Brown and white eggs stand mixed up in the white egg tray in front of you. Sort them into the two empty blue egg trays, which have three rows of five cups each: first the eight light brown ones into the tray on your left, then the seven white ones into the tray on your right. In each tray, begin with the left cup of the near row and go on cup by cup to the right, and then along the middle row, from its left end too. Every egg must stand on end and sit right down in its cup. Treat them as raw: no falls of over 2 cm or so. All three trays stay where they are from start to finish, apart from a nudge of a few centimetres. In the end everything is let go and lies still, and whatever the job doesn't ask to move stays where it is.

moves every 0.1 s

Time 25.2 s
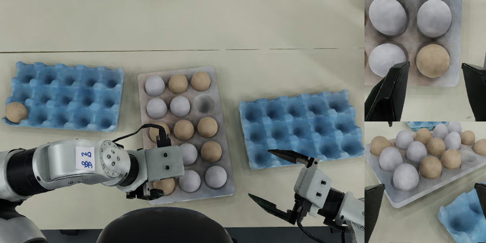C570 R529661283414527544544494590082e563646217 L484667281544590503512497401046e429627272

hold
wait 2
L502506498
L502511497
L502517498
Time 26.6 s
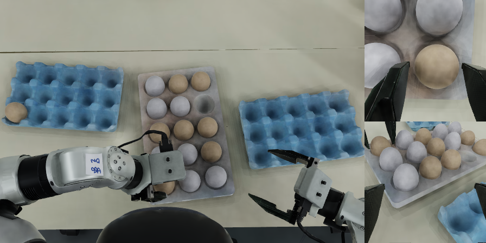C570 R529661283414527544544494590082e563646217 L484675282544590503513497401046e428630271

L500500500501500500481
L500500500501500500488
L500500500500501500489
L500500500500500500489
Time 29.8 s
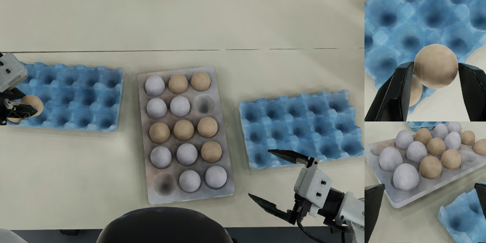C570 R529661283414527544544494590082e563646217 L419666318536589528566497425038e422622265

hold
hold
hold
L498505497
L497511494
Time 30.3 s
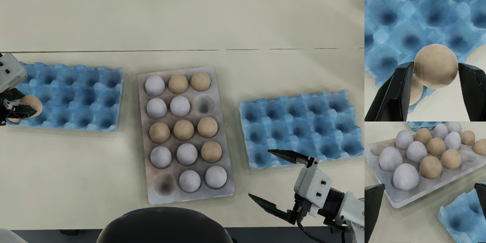C570 R529661283414527544544494590082e563646217 L418667318535590527566497425038e422622265

L498519495
L502521500
L503518503
L502515504
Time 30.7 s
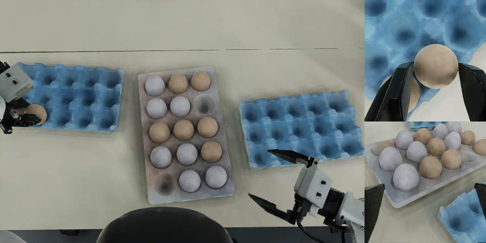C570 R529661283414527544544494590082e563646217 L419673317536590526565496424038e422625264

L500509503
L499505502
L499502500501499500514
hold
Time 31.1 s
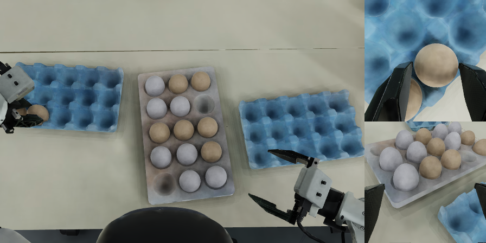C570 R529661283414527544544494590082e563646217 L418675317536589527566497425040e422626265

hold
L501501500500500500492
L500493501500500500491
L500486503500500500494
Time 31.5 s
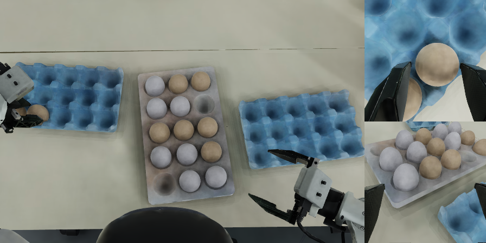C570 R529661283414527544544494590082e563646217 L418675317535589528566497425043e422626265

L500477502
L498475499
L505480494500501499500
L516486493502503497500
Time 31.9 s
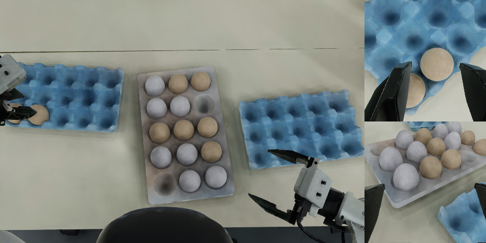C570 R529661283414527544544494590082e563646217 L418666318535589529566499425042e421622264

L540492490504507494500
L560494489505511493500
L573496487504514493500
L575496486504515494500
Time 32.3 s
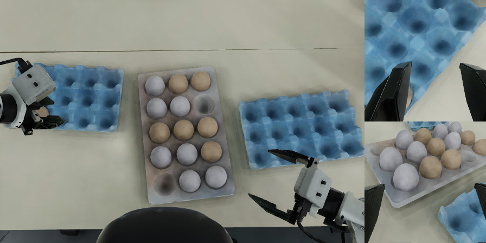C570 R529661283414527544544494590082e563646217 L434665314544585528558497419042e417620258

L574497486503514495500
L571498485502513497500
L570498485501513498500
L570498484501513498500
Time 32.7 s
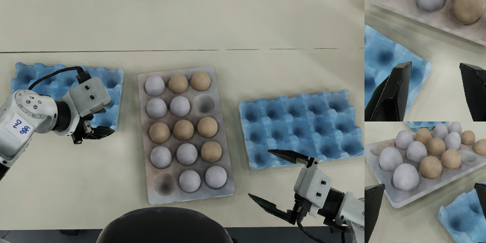C570 R529661283414527544544494590082e563646217 L458665309552583522544496410042e419621260

L568498484501513499500
L567498484501512499500e526519531
L565500484500512501500e533520533
L563501485501511501500
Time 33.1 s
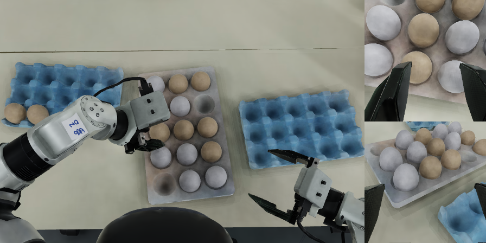C570 R529661283414527544544494590082e563646217 L486665302557582511526495404042e430628272

L561504487501511504500
L562506487501511505500
L546507492500508507500
L529507496499505508500
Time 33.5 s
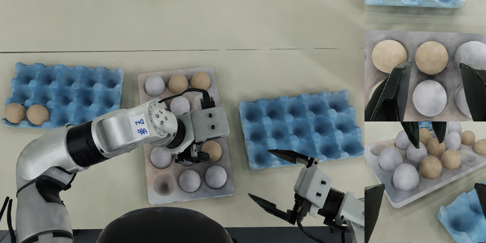C570 R529661283414527544544494590082e563646217 L506667297554584503512496401042e446630281

L512504501500501506500
L504502502501500503500
hold
L501499501
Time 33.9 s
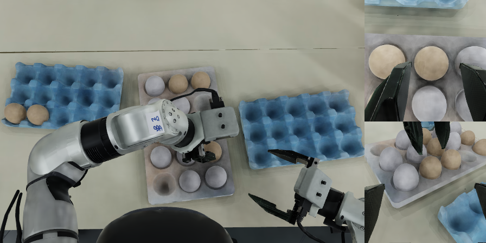C570 R529661283414527544544494590082e563646217 L508668297550586502513495401042e450629282

L501499501
L502499501
L502499500
L502499500
hold
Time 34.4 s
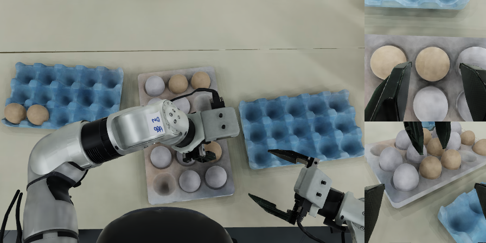C570 R529661283414527544544494590082e563646217 L508668298550586503512497401042e450630282

hold
hold
L500504499
L500509498
L500515499
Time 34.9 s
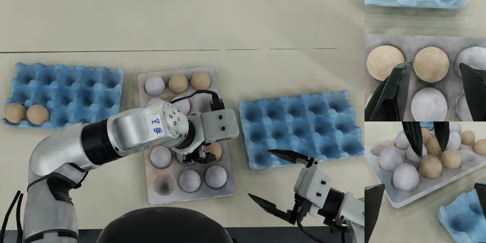C570 R529661283414527544544494590082e563646217 L508669297551586503512496401042e450631282

L500519500
L501518501
L501515502
L501509503
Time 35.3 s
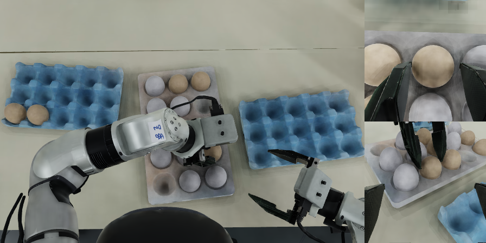C570 R529661283414527544544494590082e563646217 L508675297551586504512497401042e450634281

L500505502
L500503501
hold
L500501500500500500484
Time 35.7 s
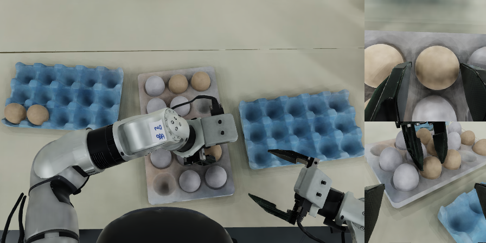C570 R529661283414527544544494590082e563646217 L508675298551586504513498401040e450634281

L500501500500500500484
L500501500499500500489
L500501499499500500489
L499501500500500501489
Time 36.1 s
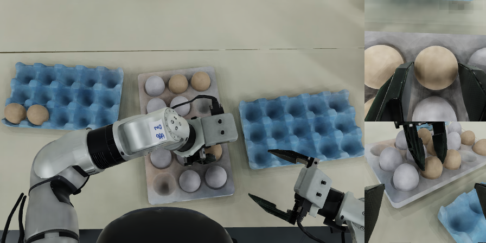C570 R529661283414527544544494590082e563646217 L508675298551586504513497401037e450634281

hold
hold
L501494501
L502487504
L503474505
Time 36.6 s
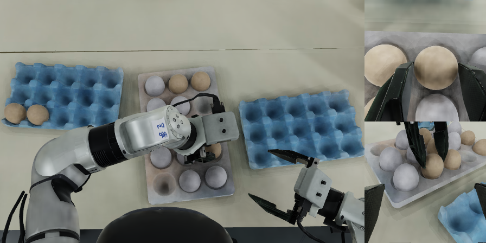C570 R529661283414527544544494590082e563646217 L508673299549587505512498401037e451632282

L504463504
L495457502499498495490
L485457502499497493490
L462465505500494492490e457481488
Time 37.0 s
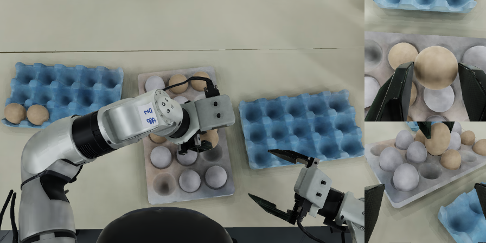C570 R529661283414527544544494590082e563646217 L506662301551586506515497401037e449626283

L448471507502492491490e445483478
L438483509502490492490
L442490507501491493490
L442493512502491495490
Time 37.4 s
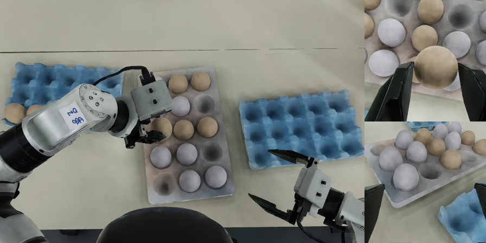C570 R529661283414527544544494590082e563646217 L481657304555582514530495405037e428621272

L440493516503490497490
L439493518503490498490
L436495519503489499490
L434496519502488499490
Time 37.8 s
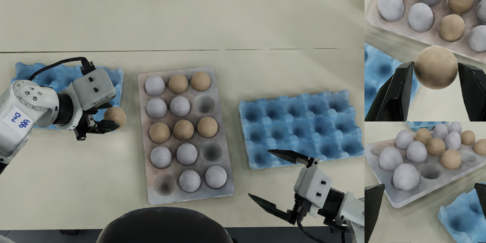C570 R529661283414527544544494590082e563646217 L463656308555581521541496409037e420618262

L433496519502488499490
L431499519502487500490
L428502517501487502490
L442513512499490504490
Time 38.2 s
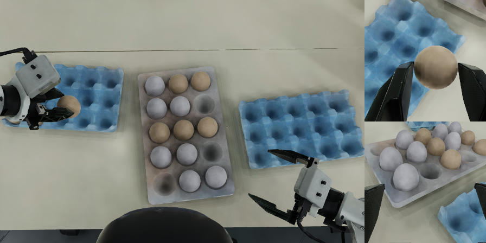C570 R529661283414527544544494590082e563646217 L438657315550581529555496417037e418618258

L458523508498492505490
L478526505497496506490
L488521505497498506490
L494511503499499504490
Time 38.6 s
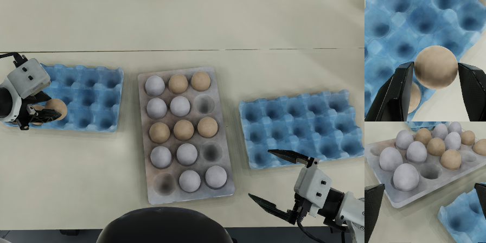C570 R529661283414527544544494590082e563646217 L432665316544585527558495419037e419621261

L495503502
L496498501
L495498501
L496498501
L496498501
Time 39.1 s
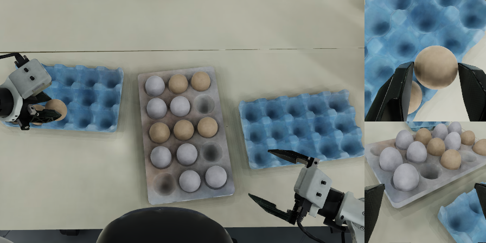C570 R529661283414527544544494590082e563646217 L431666317544586527558496419037e419621261

L497498500
L498499500
hold
hold
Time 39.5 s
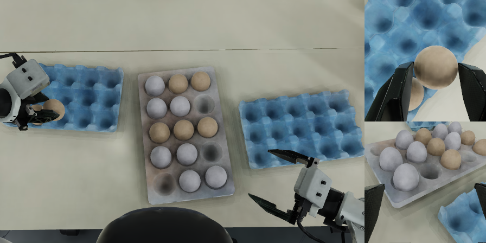C570 R529661283414527544544494590082e563646217 L430666317543586527559497419037e419621261

hold
L500505500
L499511499
L499517500
L501520501
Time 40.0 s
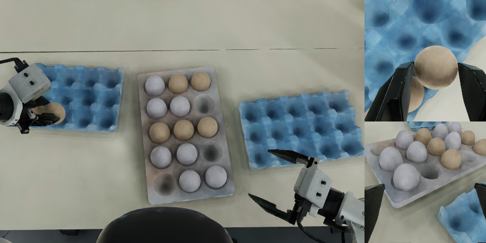C570 R529661283414527544544494590082e563646217 L430670316543586527559497419037e419623261

L502518502
L501515502
L501509502
L501505501
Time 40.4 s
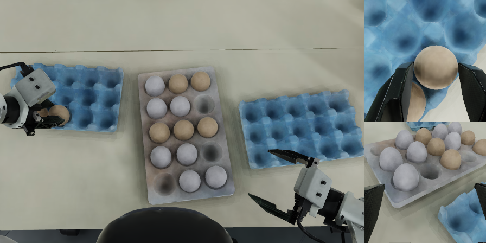C570 R529661283414527544544494590082e563646217 L430674317543586528559497419037e420625261

L500503500499500501514
L500502499
L500502499
L500501500499500500492
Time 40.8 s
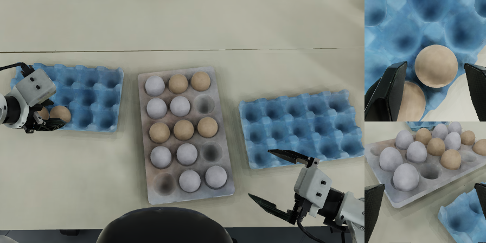C570 R529661283414527544544494590082e563646217 L430675317543586528559497419048e420625262

L500494501500500500491
L501486503500500500494
L500478501
L500474499
